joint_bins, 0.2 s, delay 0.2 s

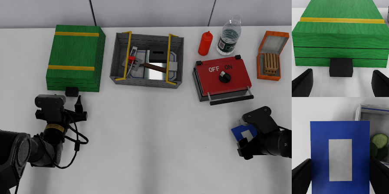R joints 2 86 -35 12 27 -31, 279 -274 73, 33 14 -93, 37 -93 0, 67. L joints -8 118 -30 -5 -58 0, 418 262 55, 90 -4 -43, -4 -100 0, 69. Camera 17 24 924, 43 0 -90, 0 -100 0

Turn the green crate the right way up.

121 129 126 128 130 127 156 128 128 128 128 128 128 178
